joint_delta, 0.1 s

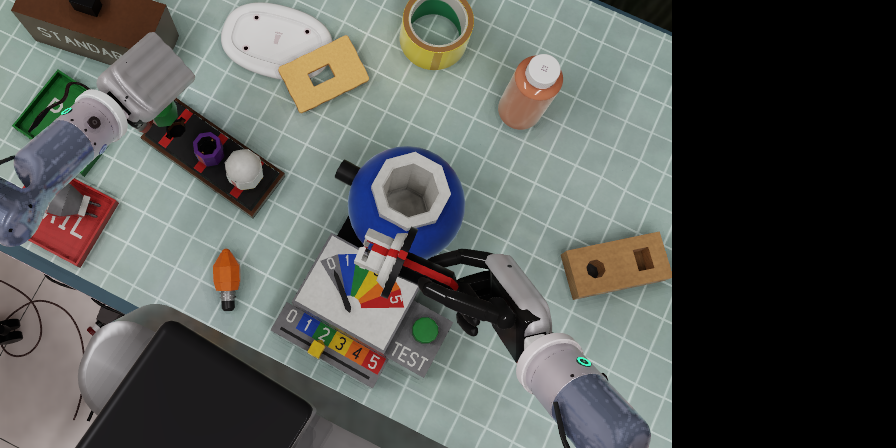R joints 42 -54 54 -102 112 29 -93, 391 -54 294, -5 100 2, 70 4 -71, 25, tips -13 73 144, -28 112 142, -27 76 81, -46 83 80, -63 89 75. L joints -66 -68 20 -93 32 52 32, 459 341 116, -3 -3 -100, 98 -19 -2, 35, tips 13 66 143, 28 118 141, 26 80 79, 43 81 74, 61 89 69. Camera 230 -36 1109, 19 10 -98, 47 -88 0

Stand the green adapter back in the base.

R500500500500500500500475t500499500i500499500 L512469499528501507500465t500500500i500500500
